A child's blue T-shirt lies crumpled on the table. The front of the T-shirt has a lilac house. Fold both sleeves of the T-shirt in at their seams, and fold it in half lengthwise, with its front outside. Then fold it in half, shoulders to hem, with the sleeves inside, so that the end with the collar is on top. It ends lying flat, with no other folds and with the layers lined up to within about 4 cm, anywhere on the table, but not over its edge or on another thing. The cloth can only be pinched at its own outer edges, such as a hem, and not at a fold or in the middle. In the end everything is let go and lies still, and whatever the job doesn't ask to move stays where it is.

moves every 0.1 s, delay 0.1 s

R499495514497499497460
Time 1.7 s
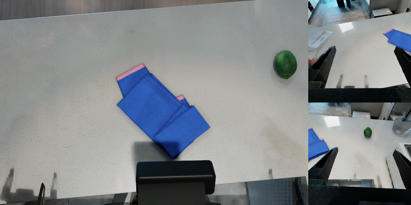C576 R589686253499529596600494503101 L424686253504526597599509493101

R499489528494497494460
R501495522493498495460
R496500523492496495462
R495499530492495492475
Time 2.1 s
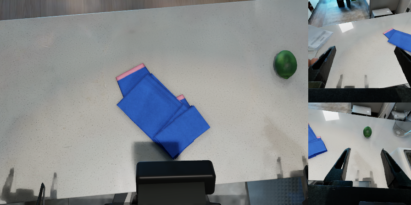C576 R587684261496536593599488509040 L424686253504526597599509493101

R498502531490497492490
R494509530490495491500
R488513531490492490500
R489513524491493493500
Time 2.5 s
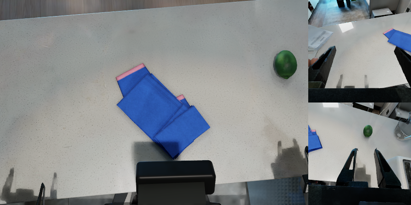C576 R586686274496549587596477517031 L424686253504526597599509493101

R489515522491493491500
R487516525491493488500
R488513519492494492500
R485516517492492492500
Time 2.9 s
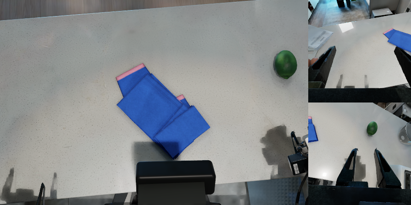C576 R581693282495561579590469529031 L424686253504526597599509493101

R483517520492491489500
R487515515493493492500
R485515514493492492500
R481517516493490489500
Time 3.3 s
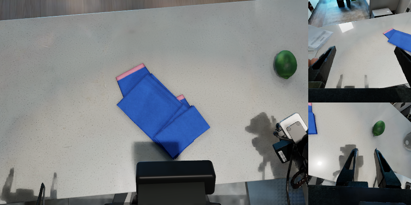C576 R577698288496568574582461541031 L424686253504526597599509493101

R475523517491488486500
R474525515490487486500
R473522513491487487500
R474521512491487487500
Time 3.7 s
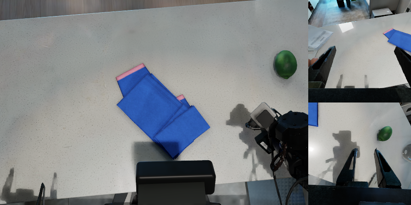C576 R567707294498577564566453559031 L424686253504526597599509493101

R473521509492486486500
R472520509493486486500
R471520507493486487500
R471518506493486487500
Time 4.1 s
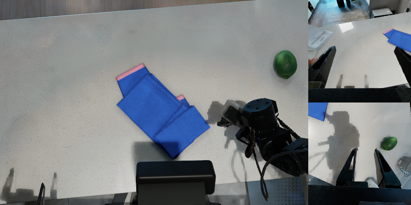C576 R557715297502583555544450575031 L424686253504526597599509493101

R470517504494485487500
R470516503494485487500
R470516502494485487500
R469515501495485487500
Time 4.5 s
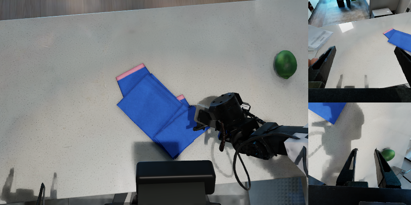C576 R546722298508587548518451585031 L424686253504526597599509493101

R469514500495485487500
R468513499495484488500
R468512498496484488500
R468511497497484487500
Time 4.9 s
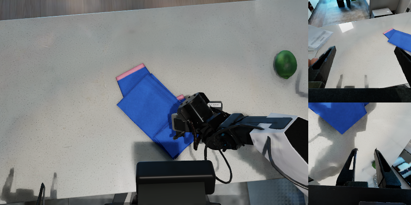C576 R535727298514589544491457590031 L424686253504526597599509493101

R468511496496484487500
R468510495496484488500
R467509495497484488500
R468507494498484488500
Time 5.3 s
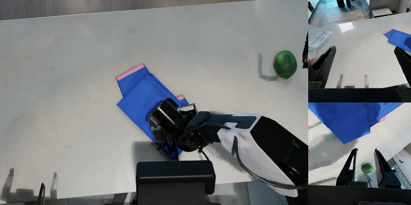C576 R523731296520588543464466587031 L424686253504526597599509493101

R479505496499490493500
R482505496499492495500
R484505496499491493500
R483503497499492494500
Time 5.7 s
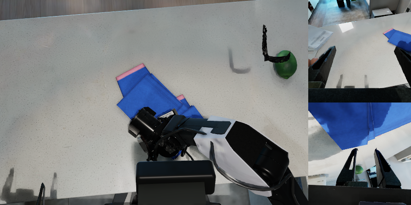C576 R516734295524586545449472581031 L424686253504526597599509493101

R484505495499493495500
R491502498500496497500
R493501499500496498500
R493501500500496497500
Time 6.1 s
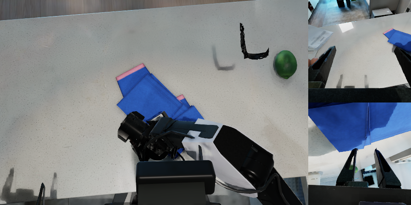C576 R512736293525586545442476578031 L424686253504526597599509493101

R492501499500496497500
R492503498500496497500
R493502498500496497500
R492501498500496497500
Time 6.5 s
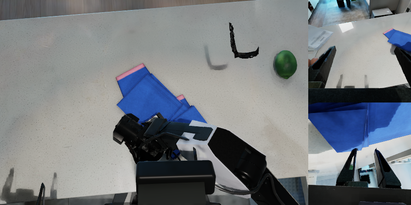C576 R509737292526585545438479576031 L424686253504526597599509493101

R495500499500497498500
R497499500
hold
R500498501
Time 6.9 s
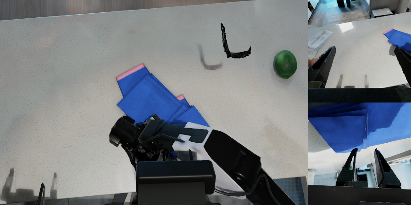C576 R508737292527585546436480574031 L424686253504526597599509493101

hold
R500498501
R500498501
R500498501
R500498501
R499498501
R499498501
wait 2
R499506500
R497513500
R498513499
R500513499
R500510500
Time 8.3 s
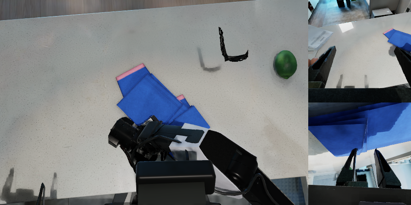C576 R506741292526585546436480574031 L424686253504526597599509493101

R500509500
R500510499
R500510499
R501509500
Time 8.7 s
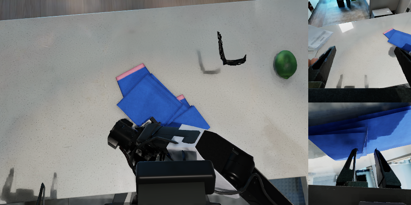C576 R506744291526585547436479573031 L424686253504526597599509493101

R501509500
R502506500500500500469
R502504500499500500469
R502501501499501500484
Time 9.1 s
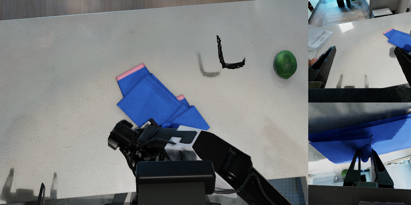C576 R505746291525585547435479573012 L424686253504526597599509493101

R502500502500501500489
R502501501500500500489
R501501501500500500489
hold
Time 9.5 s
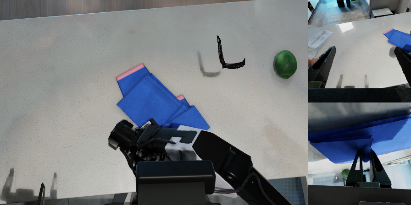C576 R506746291525585547435479573012 L424686253504526597599509493101

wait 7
R498499498499504501490
R496498496498508503490
R491498493498512505490
R488497491497515506490
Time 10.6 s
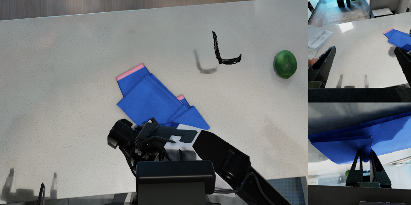C576 R505745290528586542445478581012 L424686253504526597599509493101

R487497490496516506490
R486496489496516507490
R489495491495512509490
R492493493493510510490
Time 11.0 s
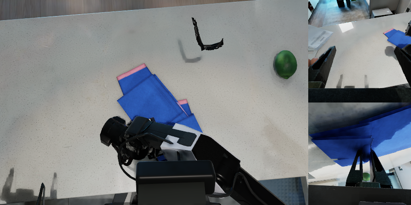C576 R501745287527592530467480592012 L424686253504526597599509493101

R499490496490507511490
R503486500488504513490
R507484504488504514490
R508485504488504514490
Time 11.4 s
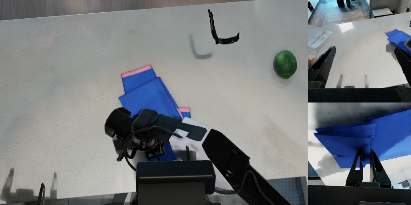C576 R501741285511599512476491597012 L424686253504526597599509493101

R509486503489503515490
R510486504490503515490
R512486504492502516490
R513486505495501518490
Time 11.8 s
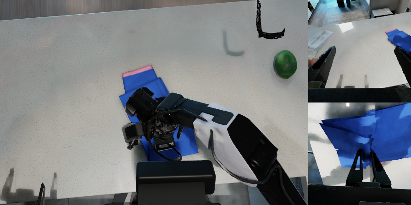C576 R503736285489599496479502598012 L424686253504526597599509493101

R516486504496501518490
R517486504496502518490
R516487504496502518490
R516487504497501517490
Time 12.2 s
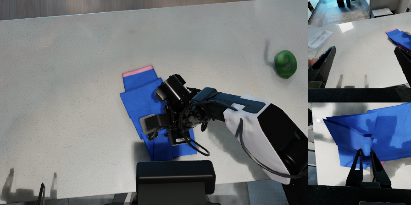C576 R508731287463592490479503598012 L424686253504526597599509493101

R514489504497501514490
R511492503498501511490
R506496501499501505490
R503499500
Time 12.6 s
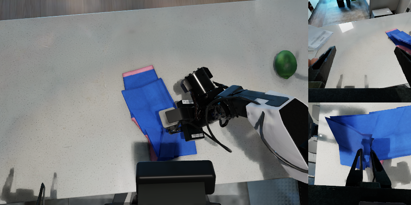C576 R512728288449585487480502598012 L424686253504526597599509493101

hold
hold
hold
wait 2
R503498501499500504490
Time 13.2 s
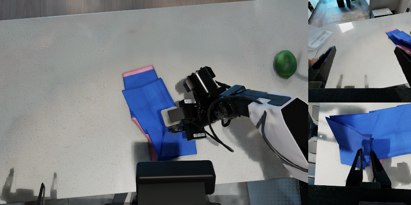C576 R513728288449585488480502598012 L424686253504526597599509493101

R507497502499500508490
R515496505498501512490
R520495506497501515490
R523495508496501516490
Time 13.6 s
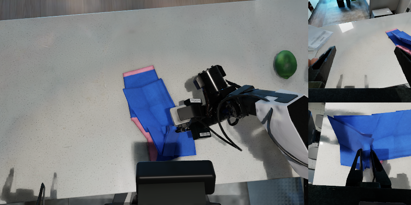C576 R516725289435574484478502598012 L424686253504526597599509493101

R523496508496501516490
R524498508496502516490
R525500508496502516490
R528505507495502516490
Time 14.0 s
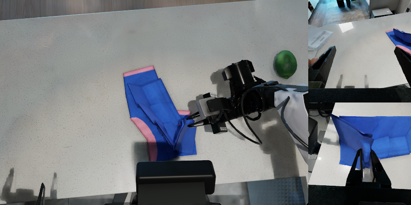C576 R524722292418554482478499597012 L424686253504526597599509493101

R529509506494502516490
R530512505494503516490
R529512505494504515490
R529516505494506513490
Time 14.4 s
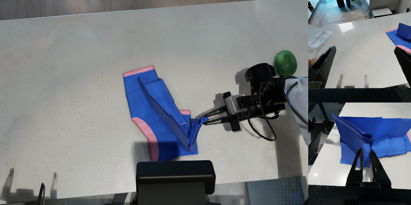C576 R534724293407531480479500598012 L424686253504526597599509493101

R527518504494506511490
R518515502495504506490
R514514502494504504490
R513511502497504505490
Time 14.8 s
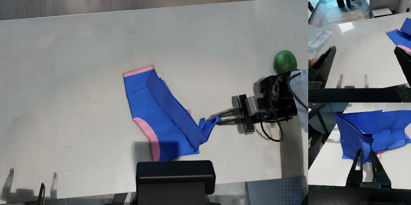C576 R542729294403519485485503599012 L424686253504526597599509493101

R513511501496504505490
R512512500496504503490
R508509501496503502490
R507507501498502502490
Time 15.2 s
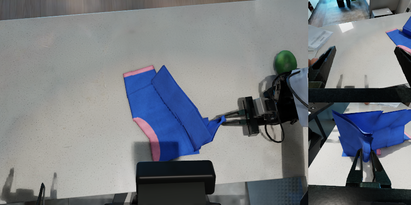C576 R546732294401513489489505599012 L424686253504526597599509493101

R507507501498502502490
R507509500497502502490
R507508500497502502490
R506507500497501501490
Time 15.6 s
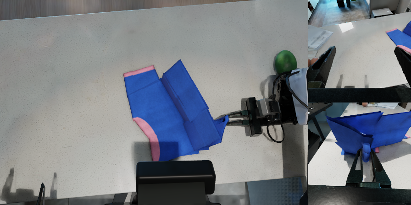C576 R548733295401510491491505600012 L424686253504526597599509493101

R504505500
R502506499
R501506498
R501506498
